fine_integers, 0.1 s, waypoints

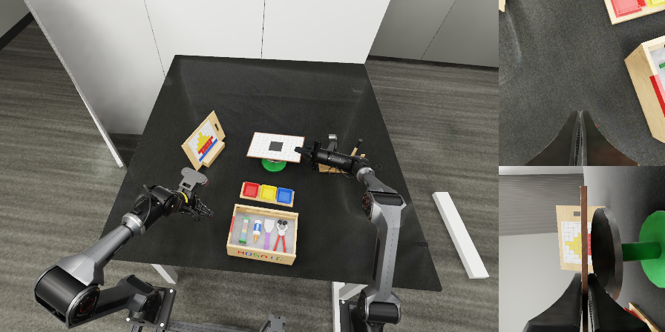R 555 -136 128, 38 91 -16, -7 -14 -99, 4. L 266 206 189, 42 -19 -88, -41 -91 0, 0. Camera -137 33 999, 57 2 -82, 6 -100 2
55501,-13607,12800,-17018,3488,-2890,385,26620,20641,18945,28870,-6221,7146,0

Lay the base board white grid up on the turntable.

55500,-13606,12141,-17037,3424,-2952,0,26656,20640,18981,28941,-6099,7133,0
